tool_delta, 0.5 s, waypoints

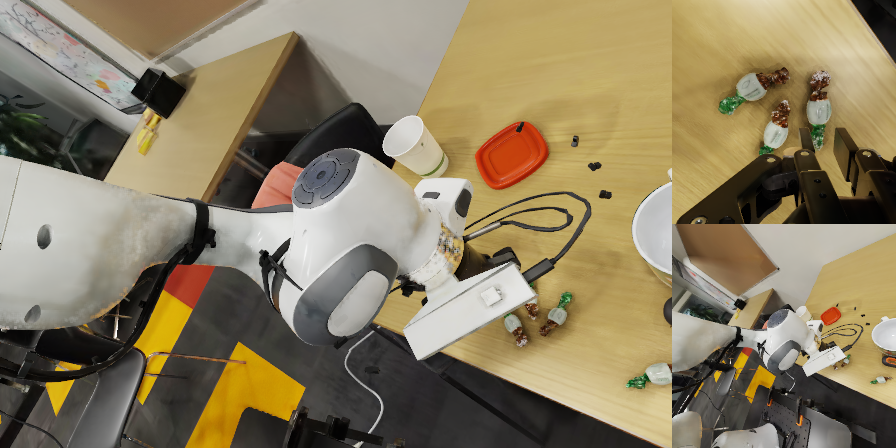R -209 555 277, -1 100 1, -97 0 -22, 22. Camera 604, -53 60 60, 74 67 0

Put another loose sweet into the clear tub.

R486502515500501494499
